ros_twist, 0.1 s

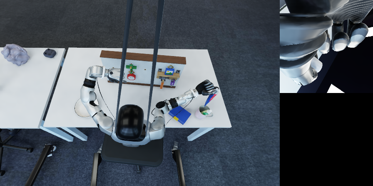R 260 -469 345, -58 -73 36, 79 -62 1, 16, tips -41 78 127, -38 107 127, -32 75 77, -47 78 73, -57 81 60. L 270 96 333, 7 -14 -99, 1 -99 14, 39, tips 12 72 133, 10 124 131, 14 81 76, 29 84 75, 42 84 66. Camera -196 -47 1057, 48 3 -88, 9 -100 2

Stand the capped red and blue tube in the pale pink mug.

right_twist: {linear: {x: -0.031, y: -0.019, z: -0.136}, angular: {x: 0.04, y: 0.06, z: -0.25}}
right_gripper: {position: 0.000}
right_thumb: {thumb_x: 0.000, thumb_y: 0.000, thumb_z: 0.000}
right_index: {index_x: 0.000, index_y: 0.000, index_z: 0.000}
right_middle: {middle_x: 0.000, middle_y: 0.000, middle_z: 0.000}
right_ring: {ring_x: 0.000, ring_y: 0.000, ring_z: 0.000}
right_little: {little_x: 0.000, little_y: 0.000, little_z: 0.000}
left_twist: {linear: {x: 0.000, y: 0.000, z: 0.000}, angular: {x: 0.00, y: 0.00, z: 0.00}}
left_gripper: {position: 0.042}
left_thumb: {thumb_x: 0.000, thumb_y: 0.000, thumb_z: 0.000}
left_index: {index_x: 0.000, index_y: 0.000, index_z: 0.000}
left_middle: {middle_x: 0.000, middle_y: 0.000, middle_z: 0.000}
left_ring: {ring_x: 0.000, ring_y: 0.000, ring_z: 0.000}
left_little: {little_x: 0.000, little_y: 0.000, little_z: 0.000}
